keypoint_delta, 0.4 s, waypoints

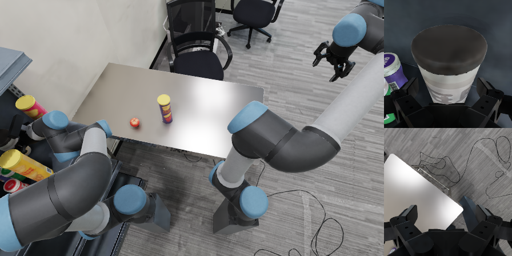R 524 609 600, 0 100 0, 45 0 -89, 85. L -753 805 376, -87 48 -13, -14 0 99, 85. Camera 1124, 0 87 49, 100 0 0

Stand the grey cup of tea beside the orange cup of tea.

R500500500500500500500499500 L482506500505500458494500538
